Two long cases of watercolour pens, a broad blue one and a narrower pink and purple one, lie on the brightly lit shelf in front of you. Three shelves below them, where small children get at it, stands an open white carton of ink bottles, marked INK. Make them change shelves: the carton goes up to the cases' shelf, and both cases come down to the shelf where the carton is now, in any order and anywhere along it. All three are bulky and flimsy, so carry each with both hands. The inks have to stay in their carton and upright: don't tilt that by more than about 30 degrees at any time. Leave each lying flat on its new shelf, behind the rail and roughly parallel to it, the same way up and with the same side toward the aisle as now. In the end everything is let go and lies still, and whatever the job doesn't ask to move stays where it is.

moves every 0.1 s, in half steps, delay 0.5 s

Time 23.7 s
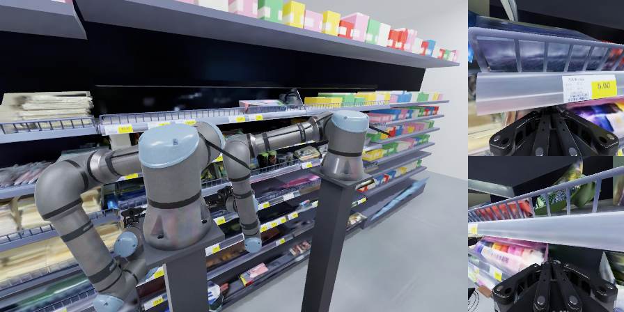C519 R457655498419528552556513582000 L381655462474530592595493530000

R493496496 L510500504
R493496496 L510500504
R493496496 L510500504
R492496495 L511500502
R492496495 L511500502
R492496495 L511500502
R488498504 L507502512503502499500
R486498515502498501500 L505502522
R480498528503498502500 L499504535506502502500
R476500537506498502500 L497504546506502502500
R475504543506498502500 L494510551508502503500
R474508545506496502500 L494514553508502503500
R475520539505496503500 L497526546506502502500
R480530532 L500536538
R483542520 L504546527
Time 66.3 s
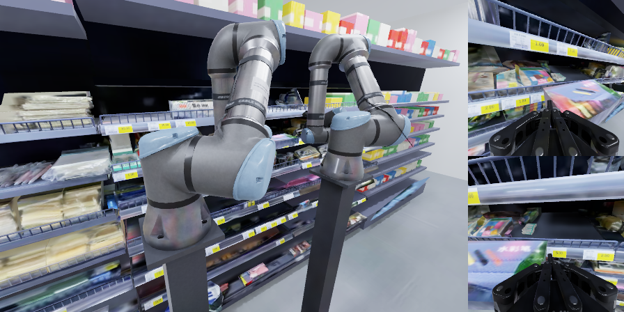C519 R588568549444550566578506563000 L522566500497534594598481511000

R495546497 L507544504
R493546496 L505544503
R493546496 L505544503
R493546496 L503544502
R492548495 L503544502
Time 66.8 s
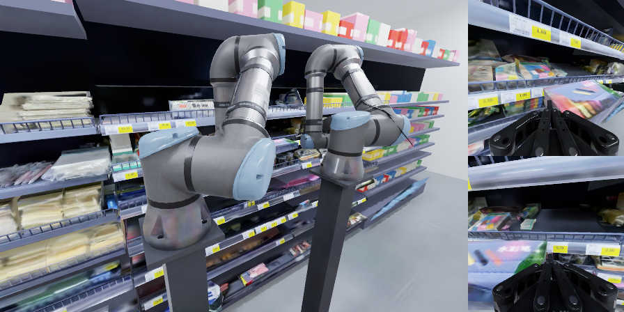C519 R588575549444550566578506563000 L522573499497534594598481511000

R492548495 L503546502
R492548495 L503546502
R493548496 L505546503
R493548496 L505546503
R493538496 L505534503
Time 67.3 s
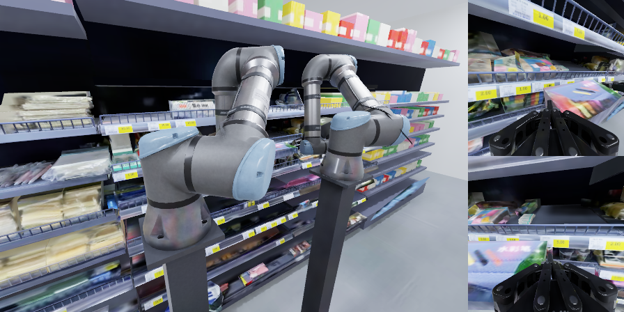C519 R588582549444550566578506563000 L522580499497534594598481511000

R493538496 L505534503
R492538495 L503536502
R492542495 L503538502
R492544495 L503542502
R492546495 L503544502
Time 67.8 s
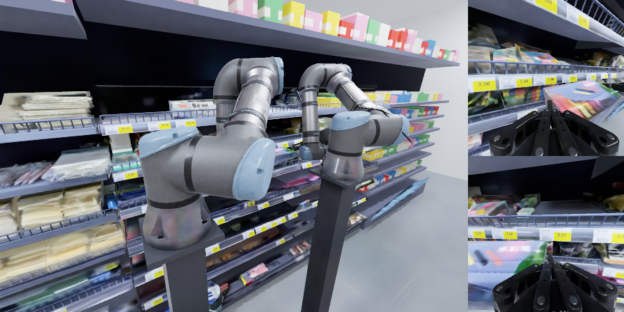C519 R587590549444550566578506563000 L522588499497534594598481511000

R492548495 L503546502
R490548494 L503546502
R490548494 L503546502
R490548494 L502546501
R490548494 L502546501
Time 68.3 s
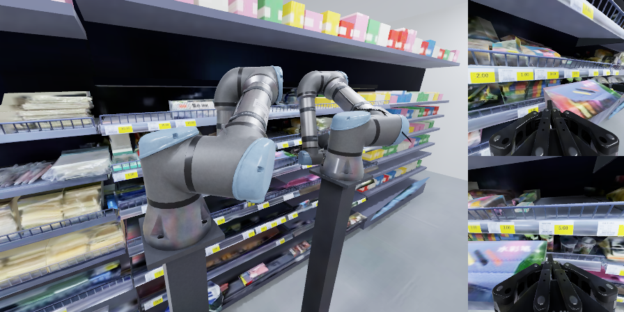C519 R587596548444550566578506563000 L522594499497534594598481511000

R490548494 L502546501
R490548494 L502546501
R490548494 L502546501
R490548494 L502544501
R490548494 L502544501
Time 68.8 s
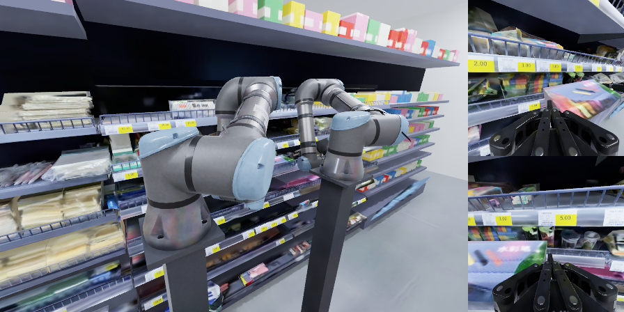C519 R587603548444550566578506562000 L521601499496534594598481511000

R490548494 L502546501
R492536495 L503534502
R493536493 L503534502
R491536492 L502534501
R490540494 L502538501
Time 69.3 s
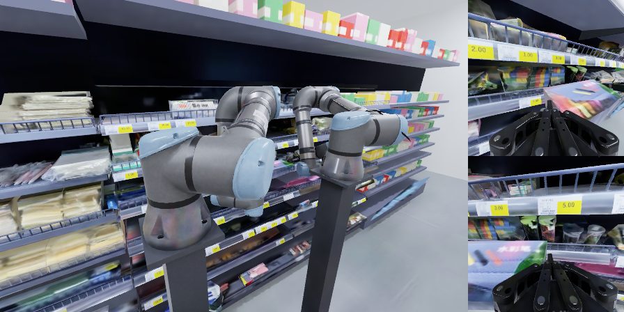C519 R586611548444550566578506563000 L520609498497534594598481511000

R488544492 L502542501
R488546492 L502544501
R488548492 L502544501
R488548492 L500544500
R488548492 L500544500
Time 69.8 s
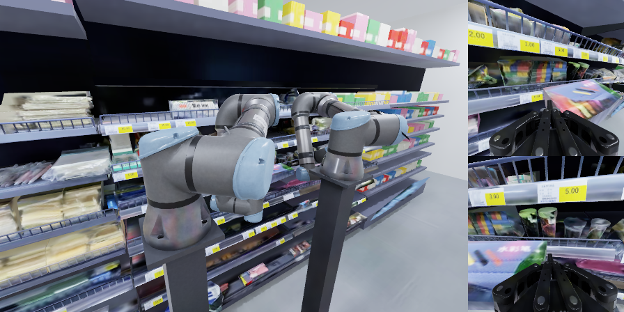C519 R585617547444550566578506563000 L520615498497534594598481511000

R490536494 L502534501
R490536494 L501534503
R490538494 L501534503
R490540494 L501538503
R489544495 L501542503
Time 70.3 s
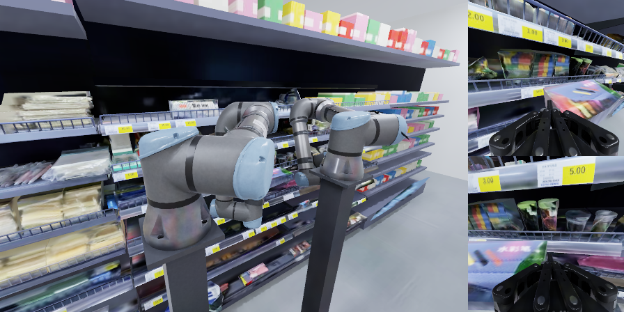C519 R584624547444550566578506563000 L519622497496534594598481511000

R489546495 L501544503
R489548495 L499544502
R487548494 L499544502
R487548494 L499544502
R485546498 L496544507
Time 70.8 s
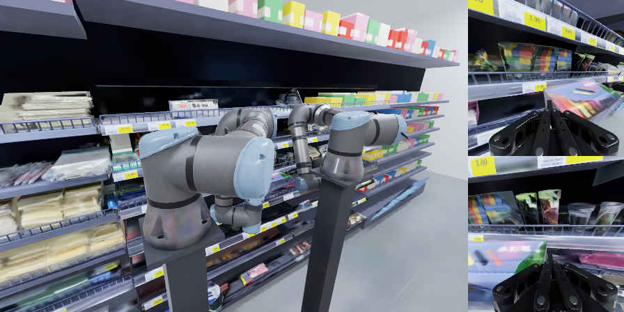C519 R584630546444550566578506563000 L518628497497534594598481511000

R483546501 L494542510
R481544504 L491542513
R478544505 L490542515
R475542510 L487538520
R473538513 L483534523
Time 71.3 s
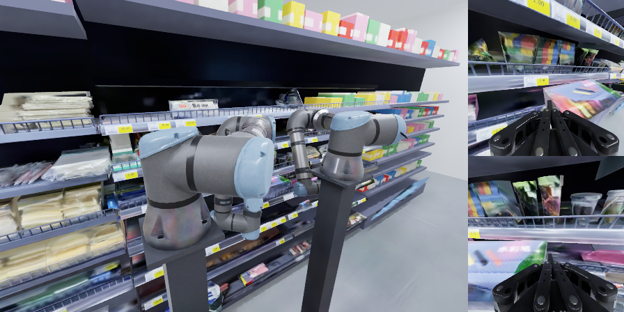C519 R583637546444550566578506563000 L517635496497534594598481511000

R469536518 L481532526
R470530517 L481526526
R468526520 L481522530
R469522523 L479518534
R467518526501498503500 L477516535
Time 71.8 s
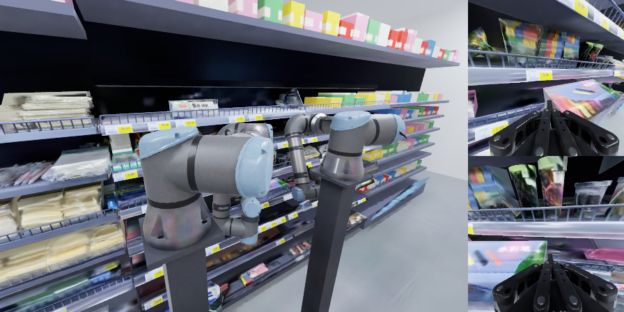C519 R580644547444550566578506563000 L515642498497534594598481511000

R466516528 L475514539
R466516528 L475512539503502499500
R465516530 L475512539
R469514523 L479510534
R470512521503500502500 L481508533506504502500
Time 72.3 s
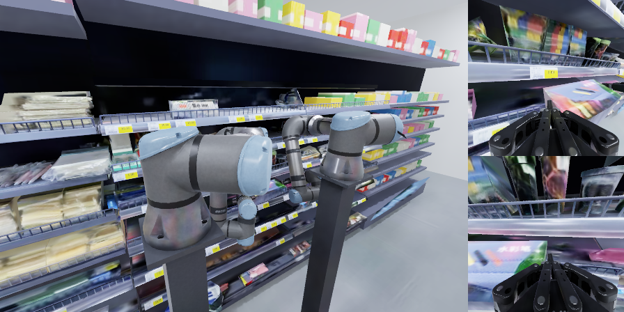C519 R577649551444550566578506563000 L511647501497534594598481511000

R474510519505500503500 L481506533507504504500
R474510519507502504500 L482506531508506505500
R475508517507502507500 L484504533508506505500
R476508515507502507500 L486504529508506505500
R477506514507500507500 L487504527508504505500
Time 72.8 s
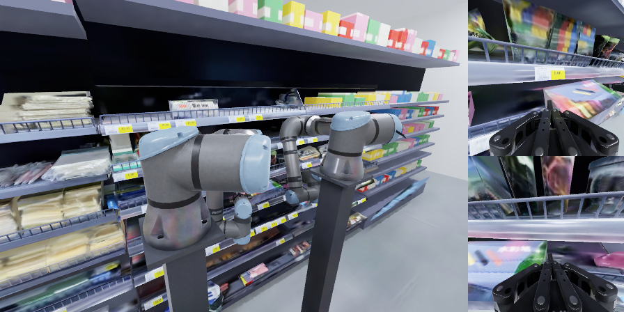C519 R572651556443549566578506563000 L507649506497534594598481510000

R480506513506500506500 L488502526508504503500
R481504511506500506500 L490502522508504503500
R482504510504500505500 L492502521508504503500
R483504508505500503500 L493500519505504503500
R484502506 L495500518505504503500
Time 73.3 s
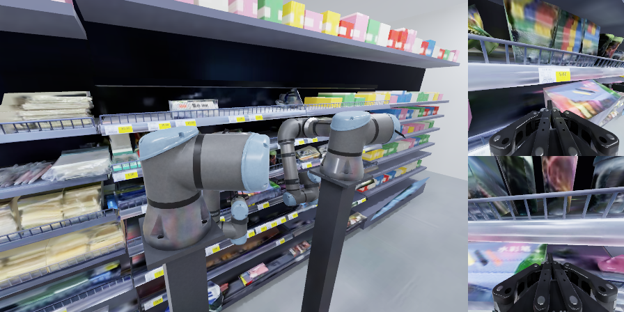C519 R569653559443546568579505562000 L503651510497531595598483508000

R485502505505500503500 L496500517505504503500
R486502503 L496500517505504503500
R486502503 L498500515503504502500
R486502503 L499498513
R489502502502498504500 L500498512504504500500
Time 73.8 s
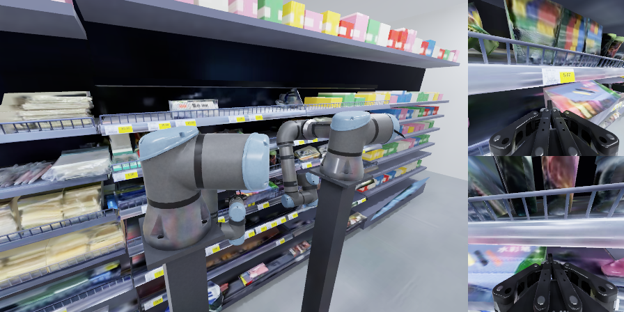C519 R567653561443542570579506561000 L501652513497527596599484507000

R489502502 L500498512
R490502501 L501498510
R488500500 L501498510
R488500500503498502500 L501498510503502502500
R488500500 L501498510
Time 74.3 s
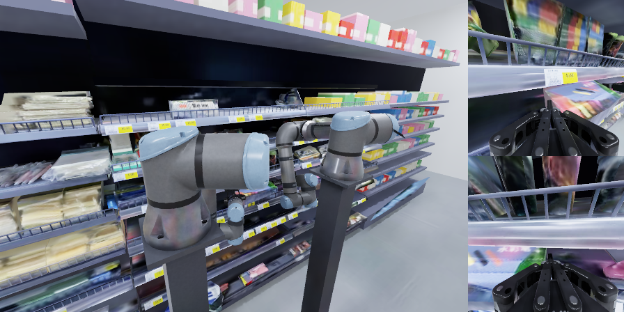C519 R566654562443541571580505560000 L499652515498526597599486506000

R488500500 L501498510
R488500500 L501498510
R488500500502498504500 L501498510503502502500
R488500500 L500498512
R490500501 L501498510
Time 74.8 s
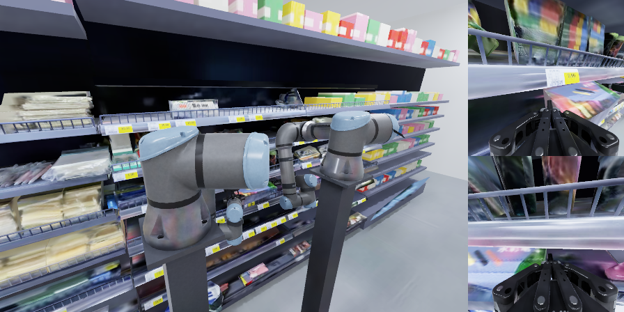C519 R566654563443540572579505560000 L499652516498525597599486505000

R491500499 L504498509
R492500497 L505498508
R492500497 L506498506
R493498496 L506496506
R493498496 L506496506
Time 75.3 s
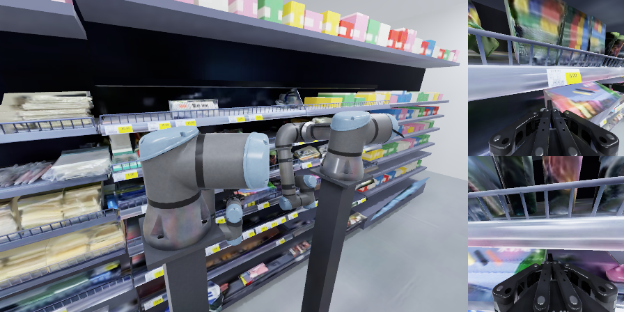C519 R565655564443538572580505560000 L498653517498524597599487506000

R492498495 L505496503
R492498495 L505496503
R493498496 L507496504
R493498496 L507496504
R493498496 L507496504
R493498496 L507496504
R493498496 L507496504
R486500503503500502500 L498498515503504502500
R478502512 L489498524505506503500
R470504521507502504500 L481500538507506504500
R465506530507502507500 L473502547508506505500
R459508535507502507500 L468502553510506506500
R456508539509502508500 L465502556510508506500
R455510540507502507500 L463504557510508506500
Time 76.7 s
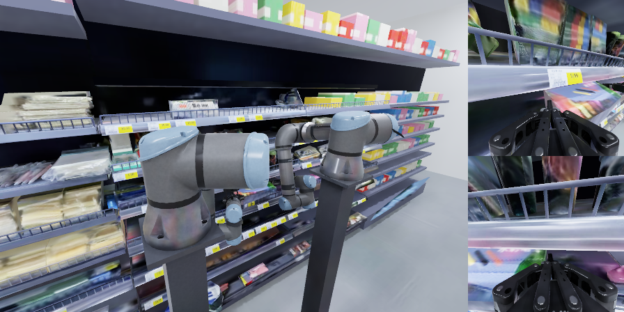C519 R564655565442537573580505560000 L497653518498523597599488505000

R454510539509502508500 L463504557510508506500
R459520535507502507500 L468514553508508505500
R461530532507502507500 L472524548508506505500
R470542521504500505500 L482538536507506504500
R477554514 L491548525505504503500
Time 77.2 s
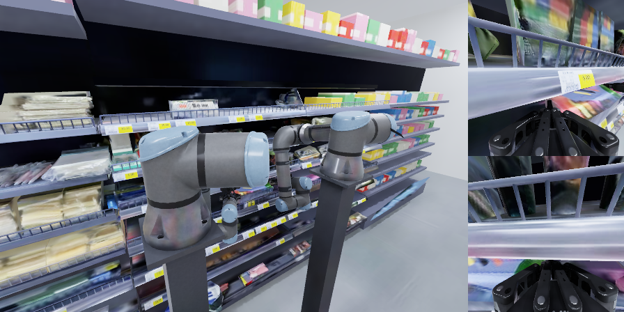C519 R560656570443533575581505559000 L492654524499519598599490503000

R483560504 L498556515
R488562500 L501558510
R492558497 L504556505
R495554497 L505550503
R496544495 L506540502
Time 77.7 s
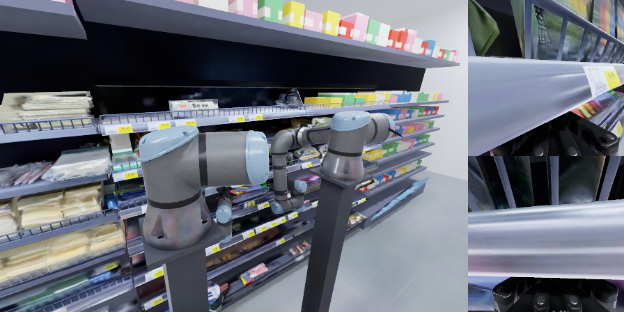C519 R555659576444528578582506557000 L486657531501515599600493500000

R498536492 L507532500
R498524492 L507520500
R497514493 L507512500
R496506495 L507506500
R496504495 L506502502
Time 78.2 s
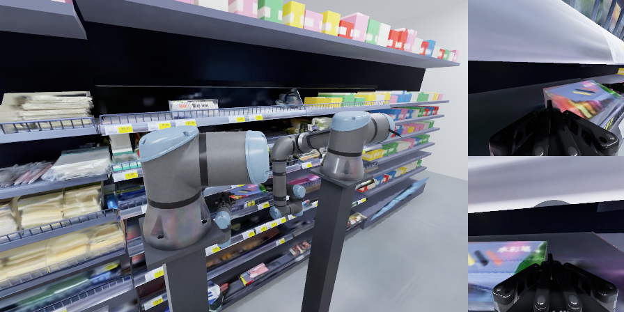C519 R555667576444528578582506557000 L486665532501515599600494500000

R496502495 L506498502
R496502495 L506498502
R496502495 L506498502
R496502495 L506498502
R508498503 L493498496
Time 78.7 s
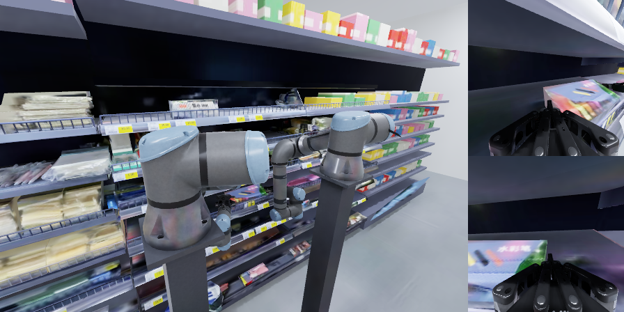C519 R555672576443527578582506557000 L486669532501514599600494500000

R521496508 L483496489
R533492497 L487494473
R545488486 L490490460
R555482462 L506480438500500500500
R562476435498500499500 L525476416498498499500
R570472416495496497500 L540468393493496496500
R573468404490492494500 L553464372490492494500
R574466402485490490540 L558462364485490490540
R572466401481488488540 L559460360481488488540
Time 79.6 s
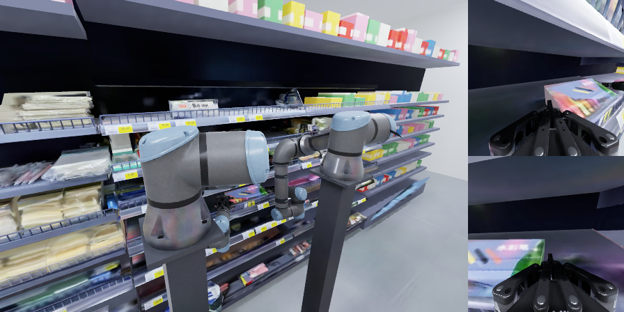C519 R558671575443528577581506558000 L485669528502515599600493499000

R560470417483490489540 L550464380483488489540
R550474432487490491540 L542468401487490491540
R533480455490494494540 L527476435492492495540
R522486473495496497540 L516484460495496497540
R511492486497498498540 L507488481498498499540
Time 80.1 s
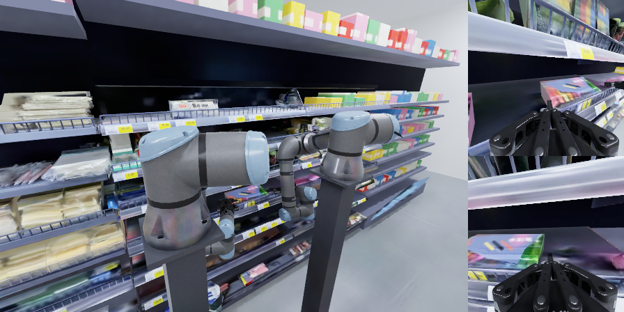C519 R568668563441532574580506560000 L491666511500519598600491502000

R506496494498500499540 L504492493498498499540
R504496498500500500539 L503494499500500500540
R503498499500500500525 L501494503501500498532
R503498502500500500511 L500494504501500498517
R503498502500500500507 L500494504501500498508
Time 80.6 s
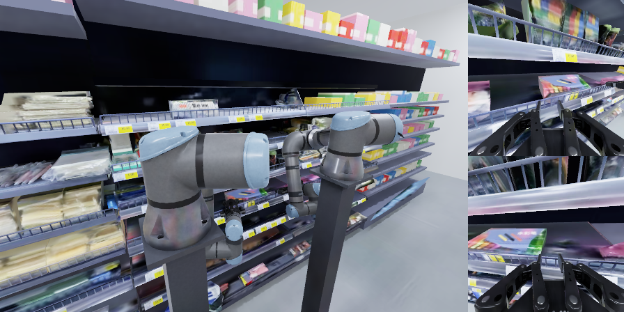C519 R574665553440540569577507563044 L497662497496526596599487507042

R503498502 L500494504502500501505
R502498501 L500494504
R501496503 L500494504
L500496504
L500496504
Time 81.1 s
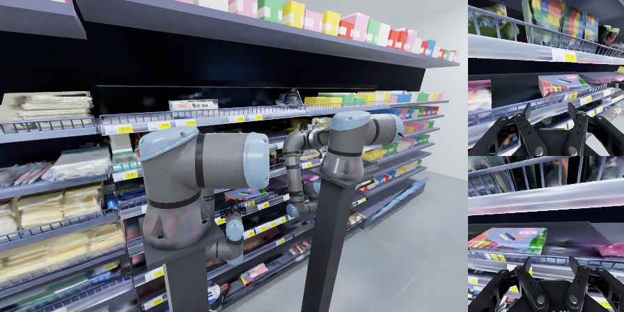C519 R575665553439540569577507564086 L497662496496527596599487508083

L500496504
L500496504
L500496504
L500498504
L500498504
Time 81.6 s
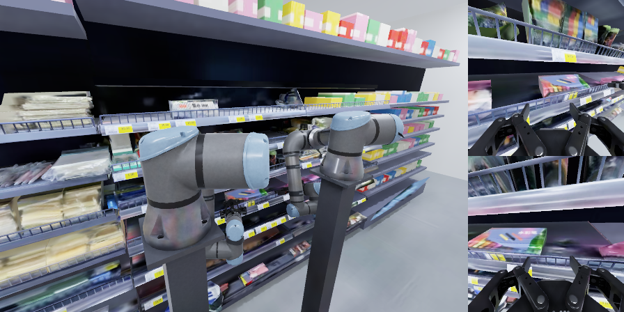C519 R575664553439540569577507564087 L497662496496526596599487508087

hold
hold
hold
hold
hold
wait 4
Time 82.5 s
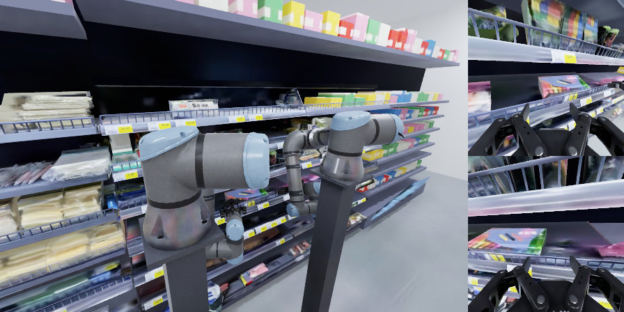C519 R575664553440540569577507563087 L497662497496526596599487508087

hold
hold
hold
hold
hold
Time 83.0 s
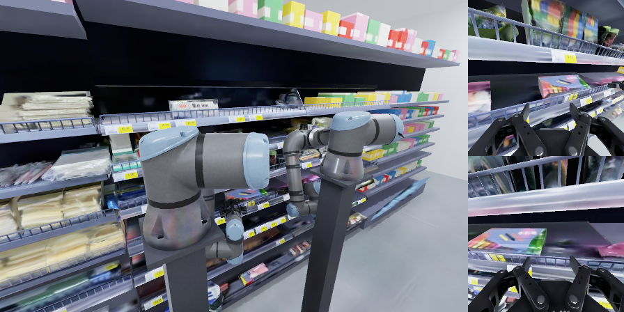C519 R575664553440540569577507563087 L497662497496526596599487508087

done
